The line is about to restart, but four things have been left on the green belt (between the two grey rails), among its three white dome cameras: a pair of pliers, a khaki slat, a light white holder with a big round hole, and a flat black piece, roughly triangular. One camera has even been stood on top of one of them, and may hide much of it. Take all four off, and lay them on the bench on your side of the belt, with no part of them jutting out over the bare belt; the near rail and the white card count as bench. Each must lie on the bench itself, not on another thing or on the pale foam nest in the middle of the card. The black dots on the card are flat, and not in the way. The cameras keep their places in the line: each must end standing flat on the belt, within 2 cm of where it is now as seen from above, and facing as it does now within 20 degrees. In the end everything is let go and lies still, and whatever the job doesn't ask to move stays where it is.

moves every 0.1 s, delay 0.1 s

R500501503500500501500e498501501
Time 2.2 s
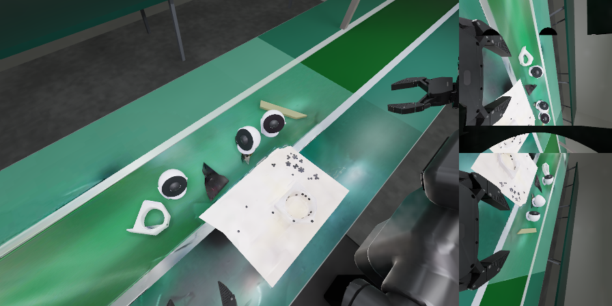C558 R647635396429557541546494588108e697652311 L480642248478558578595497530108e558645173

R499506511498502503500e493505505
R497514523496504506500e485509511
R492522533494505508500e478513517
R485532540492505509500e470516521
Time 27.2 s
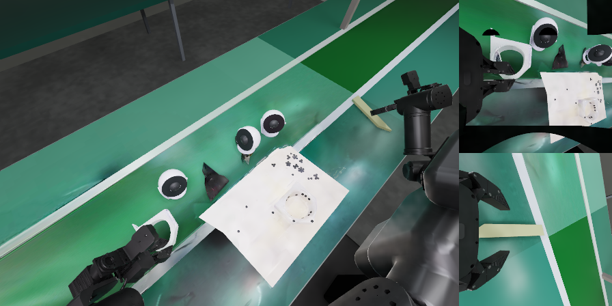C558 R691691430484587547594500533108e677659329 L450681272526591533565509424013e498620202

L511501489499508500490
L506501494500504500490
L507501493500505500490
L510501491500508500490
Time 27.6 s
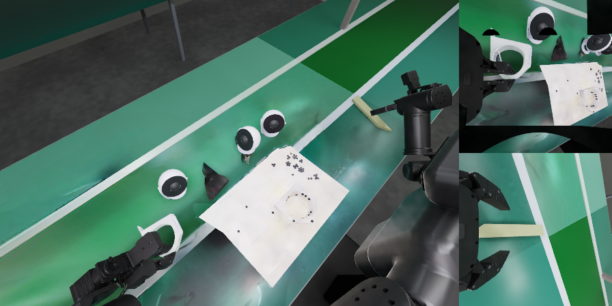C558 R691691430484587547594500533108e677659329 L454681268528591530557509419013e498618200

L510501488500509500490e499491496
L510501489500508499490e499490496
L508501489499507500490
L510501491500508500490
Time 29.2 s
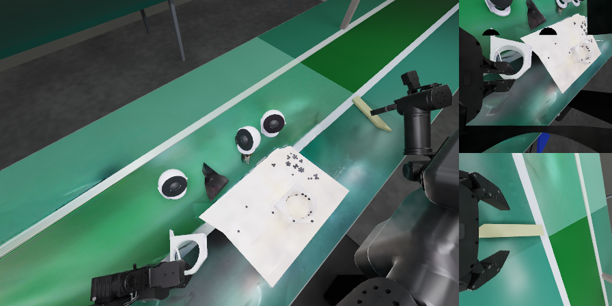C558 R691691430484587547594500533108e677659329 L469683254539591513513509401013e498613197

L512504492500510499490
L511504493500510500490
L512505492500511500490e498496502
L513506492500512500490e498496502
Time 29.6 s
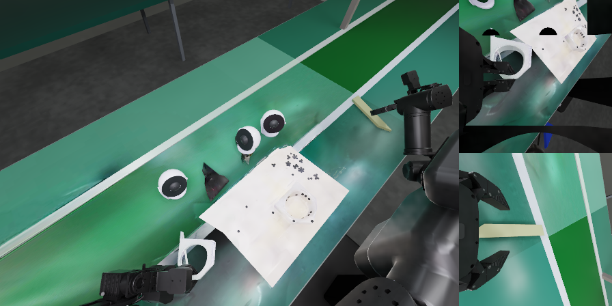C558 R691691430484587547594500533108e677659329 L474685250541591507496509400013e498614198

L508503493500509500490
L507503494500509500490
L508504495500510500490
L509505496500510499490
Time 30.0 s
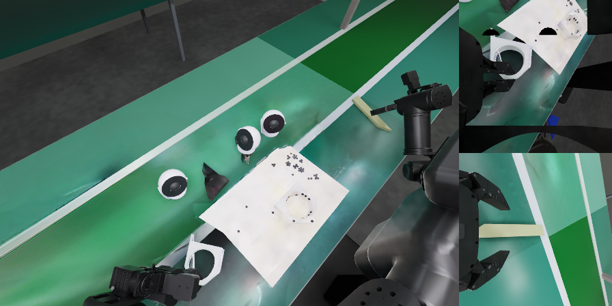C558 R691691430484587547594500533108e677659329 L477686247541591501484509402013e497614199

L508505496500510499490
L505503498500505500490e497495503
L503503499500505500490e497493504
L502503495500508500490
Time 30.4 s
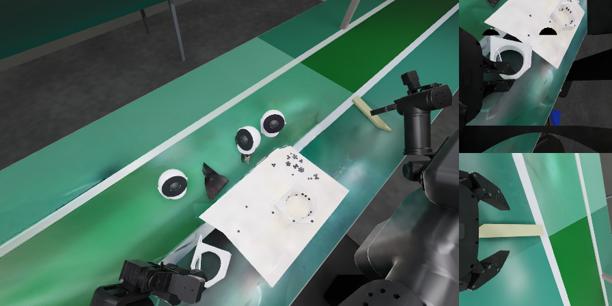C558 R691691430484587547594500533108e677659329 L480688245541591496472508404013e497615200

L504505498500508500490
L504504498500507500490
L504504498500507500490
L503503500501505500490
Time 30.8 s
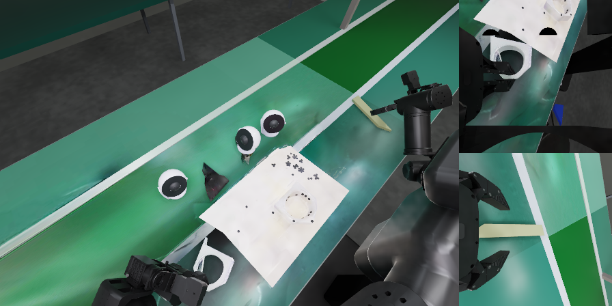C558 R691691430484587547594500533108e677659329 L481690244540591492463508407013e496615202

L501504500e497495504
L500504500e496493504
L499503498
L499503499
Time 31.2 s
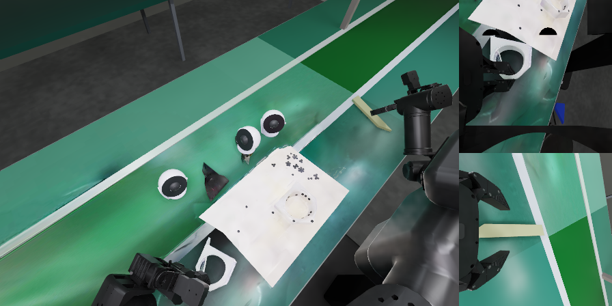C558 R691691430484587547594500533108e677659329 L482691244540591491460509409013e495614203

L500503500
L500503500
L501503500
L501503500
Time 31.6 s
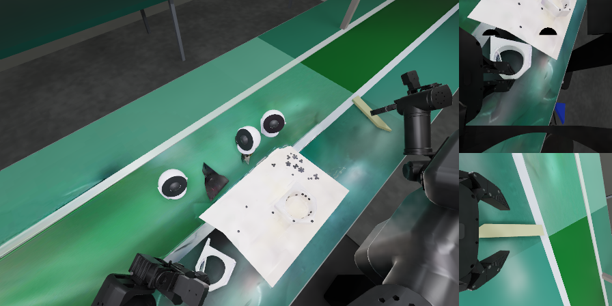C558 R691691430484587547594500533108e677659329 L482692244540591491460509409013e495614204

L501503501e497495505
L500503501e497495505
L498501499
L499501499
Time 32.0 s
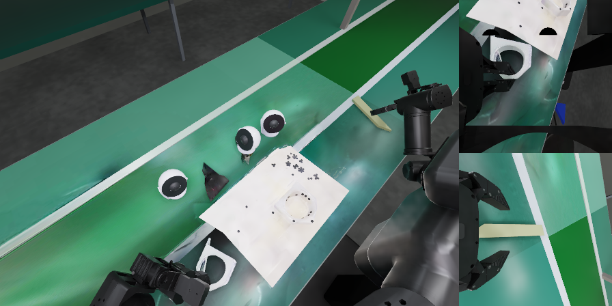C558 R691691430484587547594500533108e677659329 L482693244540591491460509409013e495613205

L500502500
L500503500
L501503501
L501503501
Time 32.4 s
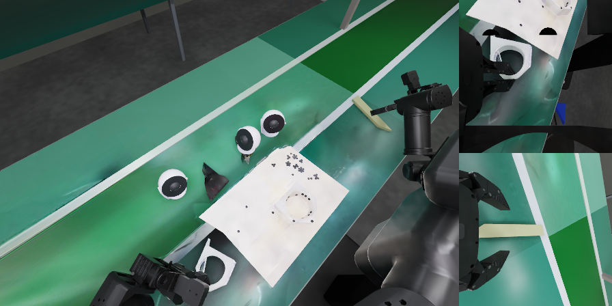C558 R691691430484587547594500533108e677659329 L481694244540591491460509409013e495613205

hold
hold
hold
hold
L500500500500500499538
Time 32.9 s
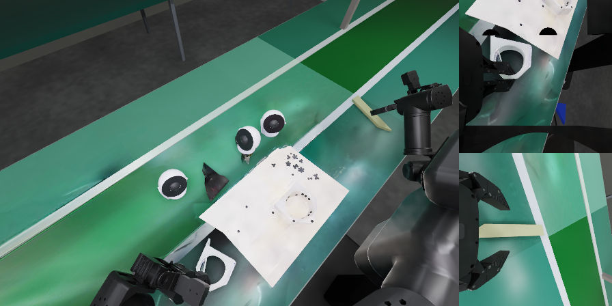C558 R691691430484587547594500533108e677659329 L482695244540591491460509409013e494613205

L500500500500500499538
L500500500500500500532
L500499500500500500514
hold
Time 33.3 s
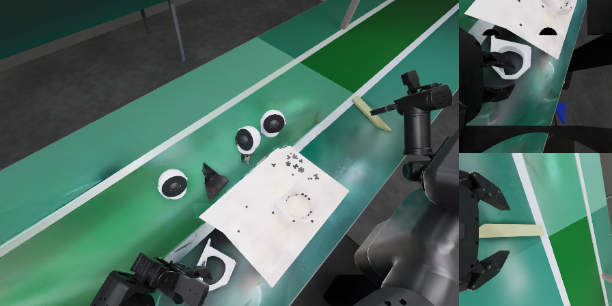C558 R691691430484587547594500533108e677659329 L482695244540591491460509409048e494614206

hold
hold
hold
L500496500
L500491500
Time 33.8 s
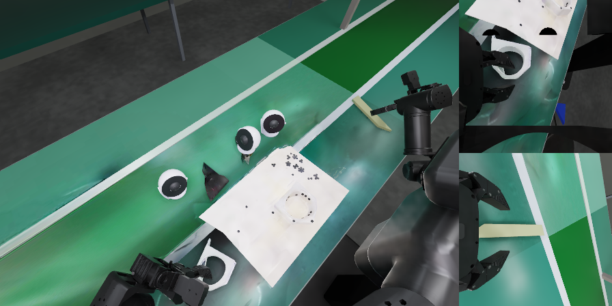C558 R691691430484587547594500533108e677659329 L482694244541591491460509409049e494613205

L500487500
L500486500
L500485500
L500490500
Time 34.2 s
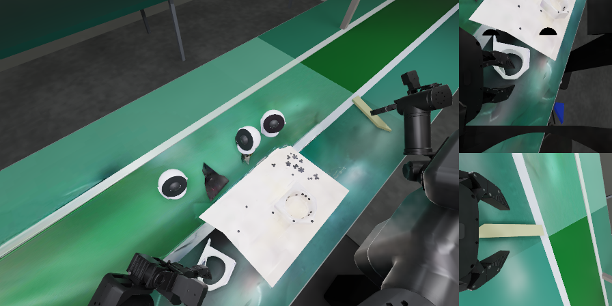C558 R691691430484587547594500533108e677659329 L482689244541591491460509409049e495611204

L500494500500500500514
L501495500500500500514
L501490500500500500540e499490497
L500486500500500500540e499488496
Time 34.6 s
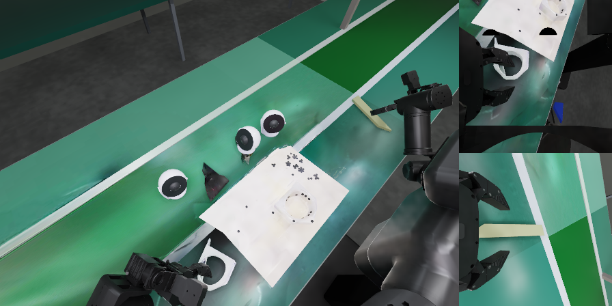C558 R691691430484587547594500533108e677659329 L482686244541591491460509409063e495610202

L499488500500500501532
L500495500500500501515
L500499500500500500505
hold
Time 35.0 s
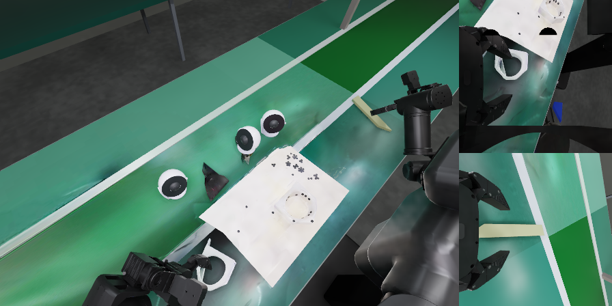C558 R691691430484587547594500533108e677659329 L482683244540591491460509409100e495607201

hold
hold
hold
L500501504500501500500e499501503
L499504515501503502500e497503510
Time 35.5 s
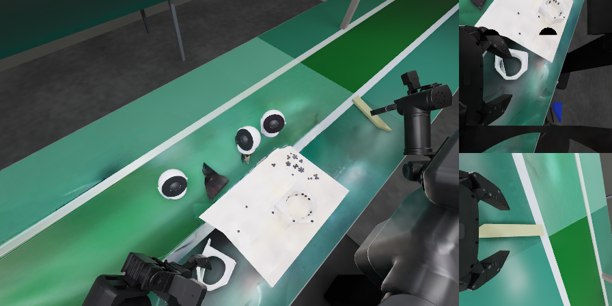C558 R691691430484587547594500533108e677659329 L482683244540591491460509409100e494607202

L496509530502505504500e494504519
L494511547504507507500e491505530
L493513560505509509500e490505538
L493511571507511510500e491504546
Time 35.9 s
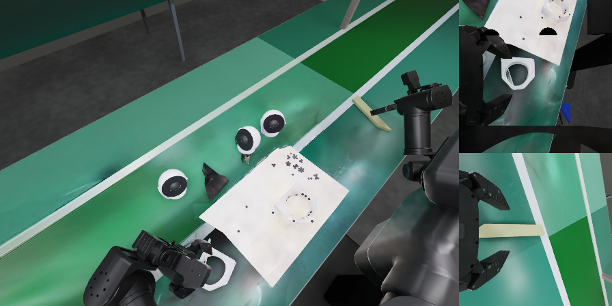C558 R691691430484587547594500533108e677659329 L480687258533594492452509413100e492609211

L493509579508512512500e493502551
L493505586509512514500e496499554
L495499591510513514500e499495556
L497492593512514515500e503492557
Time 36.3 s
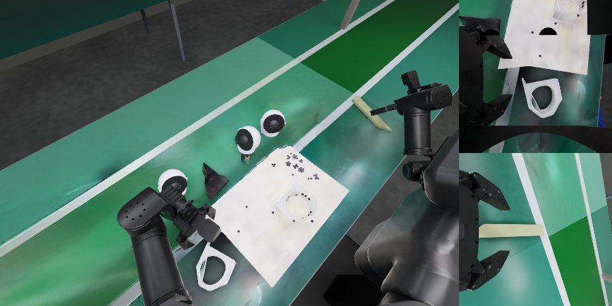C558 R691691430484587547594500533108e677659329 L477691291514599498436508423100e490609232

L498488589512514515500e506489552
L502484584511513513500e509488549
L504481575510512512500e511488543
L505482562509510511500e510489533
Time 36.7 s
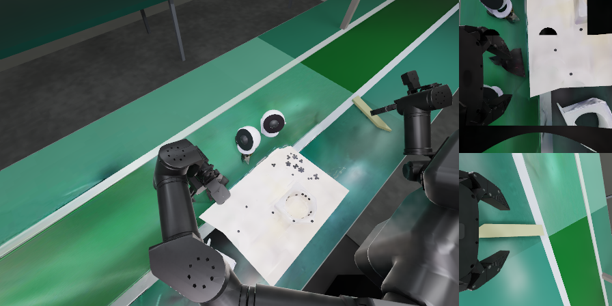C558 R691691430484587547594500533108e677659329 L478687326495599513421505439100e493605252

L505484547507507508500e508491523
L503490528504505504500e506494514
L500496510e502498505
L498499501
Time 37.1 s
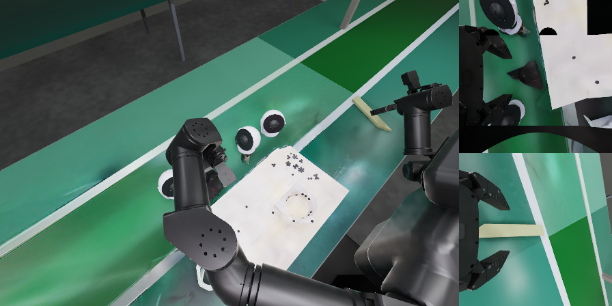C558 R691691430484587547594500533108e677659329 L480682343488597523415502447100e496602262

hold
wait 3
L500506500
L501512500
L502512500
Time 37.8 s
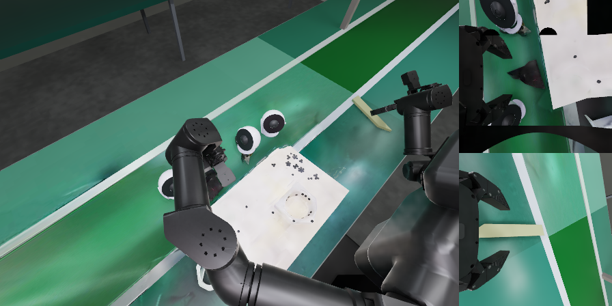C558 R691691430484587547594500533108e677659329 L479683343488597523415502447100e496603262

L503512500
L502514500
L502516499500499500500
L503515500
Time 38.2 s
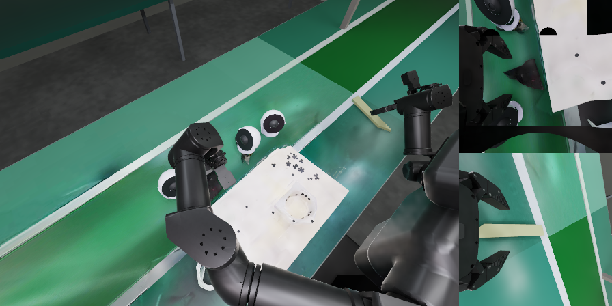C558 R691691430484587547594500533108e677659329 L480688343488597523415502447100e496605262

L502515499
L502516499
L502517499
L502516500
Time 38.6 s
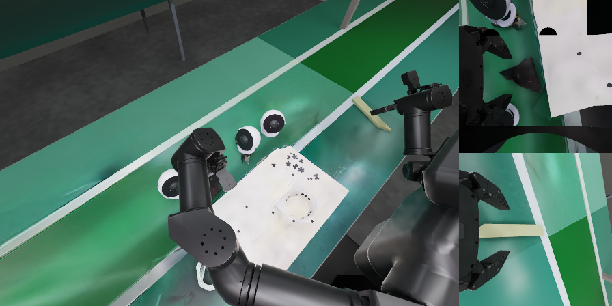C558 R691691430484587547594500533108e677659329 L480694343488597523416502446100e497608262

L501515500
L501515499
L501516499
L501515499
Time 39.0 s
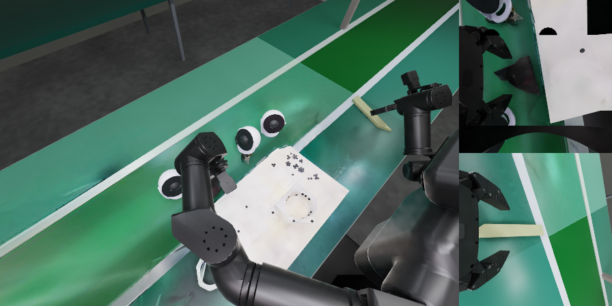C558 R691691430484587547594500533108e677659329 L480699343488597523416502446100e497610263

L501510499
L500504499500500500460
L500501500500500500460
L500501500500500500460
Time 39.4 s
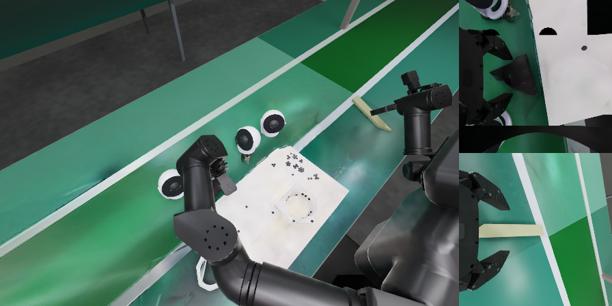C558 R691691430484587547594500533108e677659329 L481702343488597523416502446087e498611263

L499501500500500500460
L500501500500500500460
L500501499500500501460
L500497499
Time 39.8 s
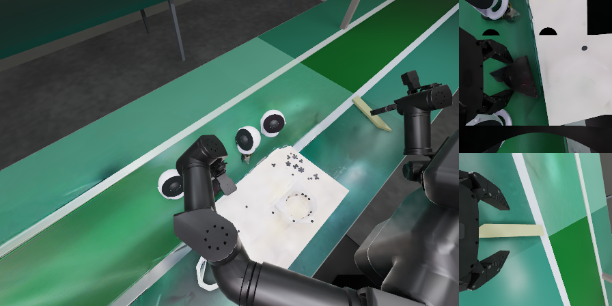C558 R691691430484587547594500533108e677659329 L480702343487596523416502446079e498611263

L500493499
L500487500
L499482502
L499481503
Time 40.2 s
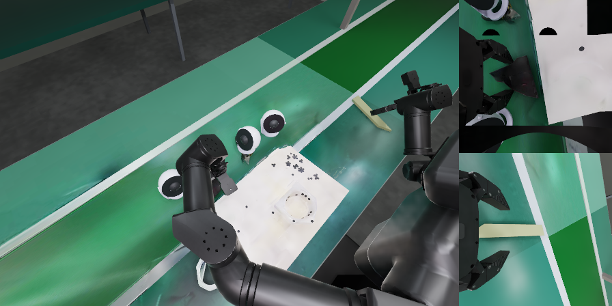C558 R691691430484587547594500533108e677659329 L481699342487597522416501446079e497610262

L500482502
L500482502
L500482502
L499488502
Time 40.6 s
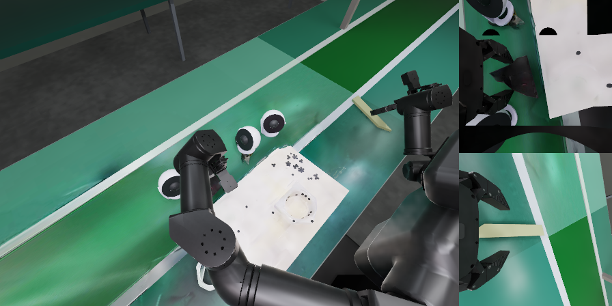C558 R691691430484587547594500533108e677659329 L481694342487597522416501446079e497608262

L499494502
L500497501
L500497501
L500497501
L500497501
L499498501
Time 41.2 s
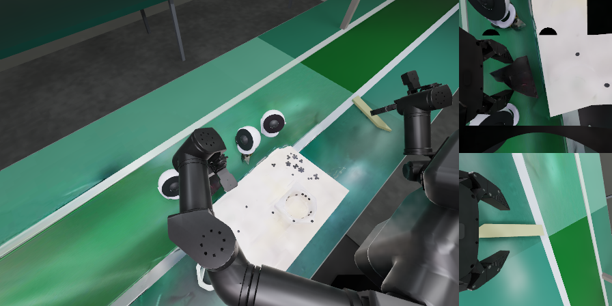C558 R691691430484587547594500533108e677659329 L481692342487597523416501446079e496607261

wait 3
L501500500e500500501
L504500497500502500490e499500497
L508501493499504501490e497500492
L513502489499507501490e495499488
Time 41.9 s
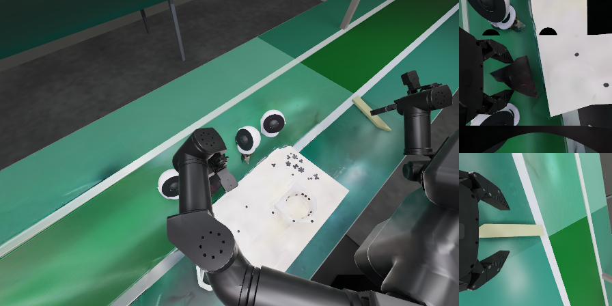C558 R691691430484587547594500533108e677659329 L481691342487596523415501448079e496607260

L519502486499509501490e493499483
L523502482500510502490e492500479
L527503478500511502490e492500476
L532505473499512501490e492500475
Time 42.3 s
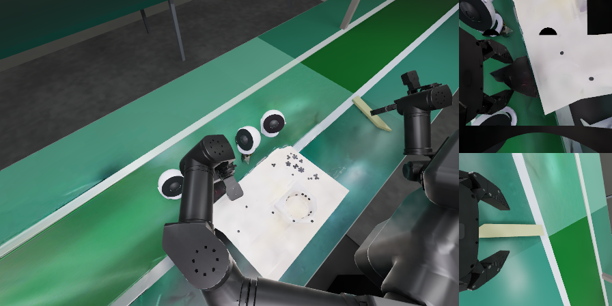C558 R691691430484587547594500533108e677659329 L489692336488596524409499458079e493607253

L536505469499513500490e493499474
L539503467499513500490e494499473
L541502465499513500490e495499473
L543501464500512499490e496499473
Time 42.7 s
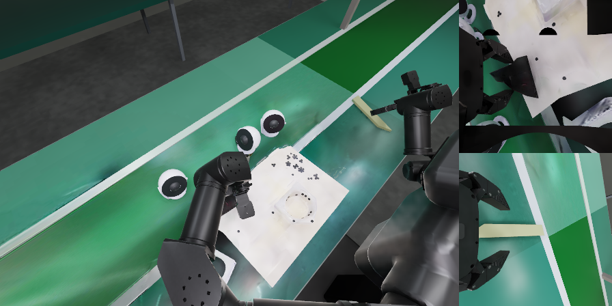C558 R691691430484587547594500533108e677659329 L502693323491596525403498475079e490606242

L542500463500512498490e497499474
L539499465500511498490e498499477
L535498469500509498490e499499481
L529498474500507498490e500499484
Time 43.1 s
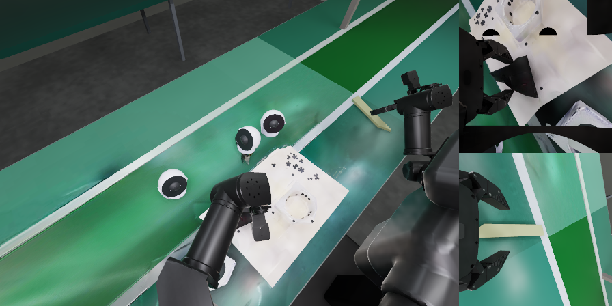C558 R691691430484587547594500533108e677659329 L518692309498596526401500490079e489606232

L522498480500506499490e500499489
L514499488500503499490e500500494
L506500495e500500498
L502501498
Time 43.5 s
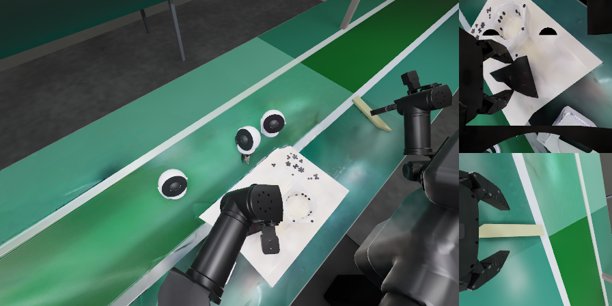C558 R691691430484587547594500533108e677659329 L525691303501596527400502496079e489605228

L501501499
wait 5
L501505500
L501510500
L501514499
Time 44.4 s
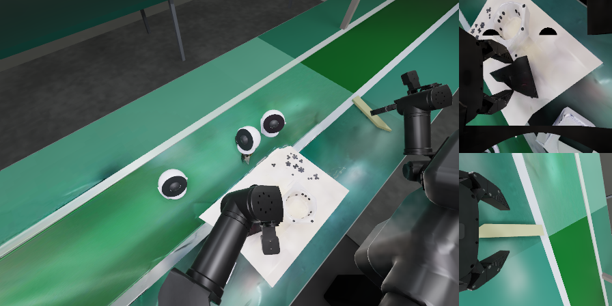C558 R691691430484587547594500533108e677659329 L526693303501596527400502496079e489606227

L501515499
L500515499
L500512499
L501509499
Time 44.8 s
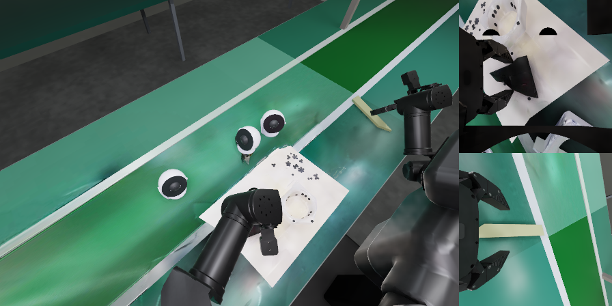C558 R691691430484587547594500533108e677659329 L525698303501596527400502496079e489608228

L501507500
L501504500499501500522
L500502500499501501522
L500501500500500501520
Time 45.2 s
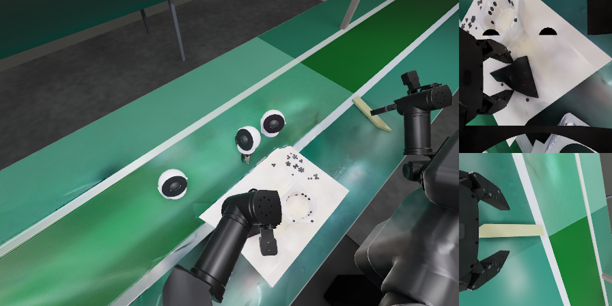C558 R691691430484587547594500533108e677659329 L526700303501597526400502496090e489609228

L500501499500500500510
hold
hold
hold
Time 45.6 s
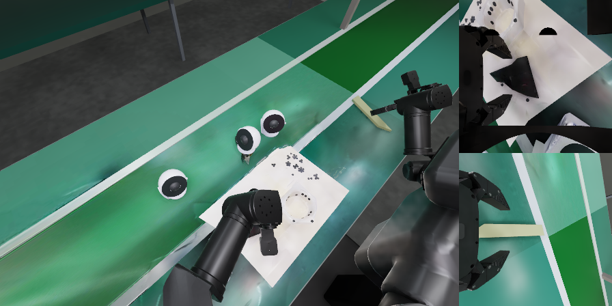C558 R691691430484587547594500533108e677659329 L526700303501597526400502496100e489609229

hold
L500498500
L500495500
L500489501
L500485501
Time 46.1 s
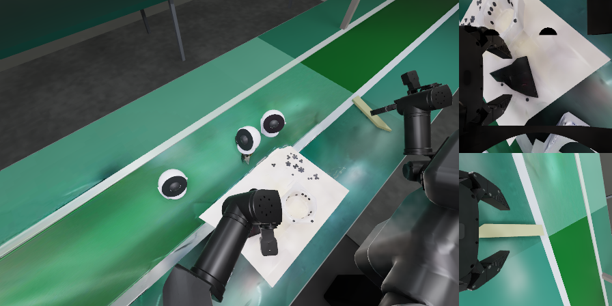C558 R691691430484587547594500533108e677659329 L526699302501597525400502496100e489609229

L500487502
L500490501
L500492501
L500489501501500500508
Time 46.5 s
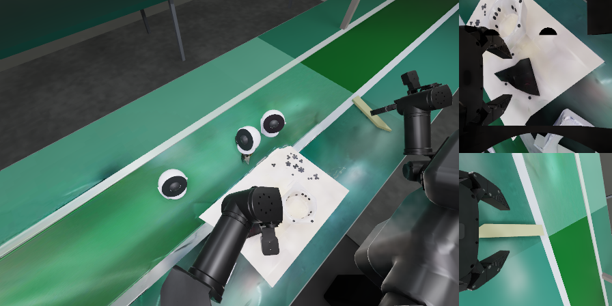C558 R691691430484587547594500533108e677659329 L526695302501597525400502496100e489607228

L500485501501500500508
L500486502500500500507
L500492502
L500497502
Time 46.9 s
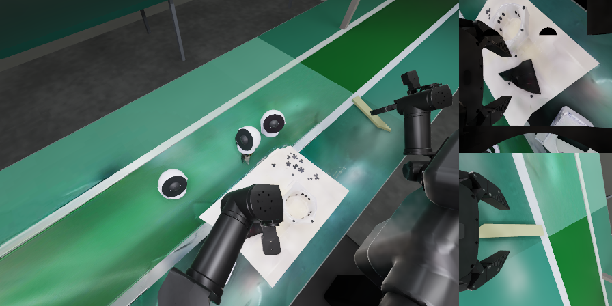C558 R691691430484587547594500533108e677659329 L526691302501597525400502496108e489605228

hold
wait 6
L498501508502500502500e500502503
L491503529506499506500e501508515
L485504557511496511500e503516530
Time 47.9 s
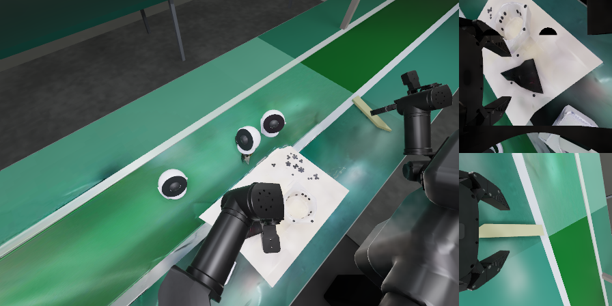C558 R691691430484587547594500533108e677659329 L524690306498596528400499496108e489606230

L485500581516493514500e508525544
L492494595521491514500e515532551
L502488600523488512500e523539554
L512483594524485509500e531543554
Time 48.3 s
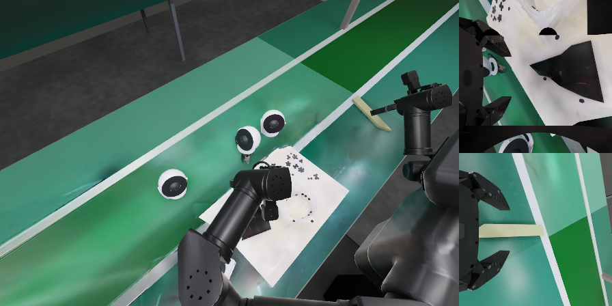C558 R691691430484587547594500533108e677659329 L518688340474583550403481482108e494616247

L519479583523482504500e538543548
L521480564520481500500e541540540
L520483546517482498500e539533531
L516490529512485497500e533525522
